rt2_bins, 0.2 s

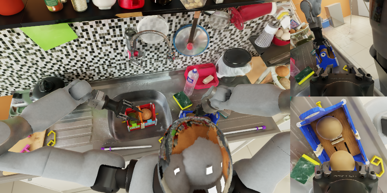R 383 -121 187, 9 24 -97, -95 31 -1, 67. L 289 154 341, -2 -87 -49, -95 17 -26, 39. Camera -108 80 1127, 54 7 -84, 12 -99 0

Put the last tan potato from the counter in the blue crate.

0 127 128 109 128 129 128 116 128 128 128 128 128 128 158
